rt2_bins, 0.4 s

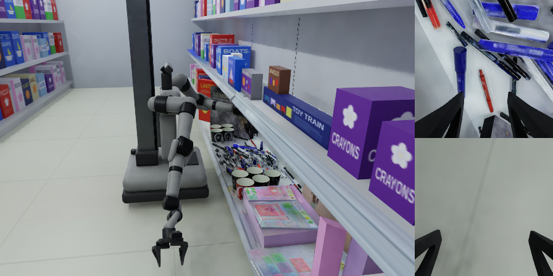R 17 -779 -47, 3 -76 -65, -95 -21 21, 89. L 617 226 112, 23 16 -96, -96 19 -20, 45. Base. Camera 35 -1788 850, 12 93 -34, 99 -13 0

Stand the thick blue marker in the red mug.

0 128 128 128 128 128 128 2 128 128 128 128 128 128 125 144 132 128
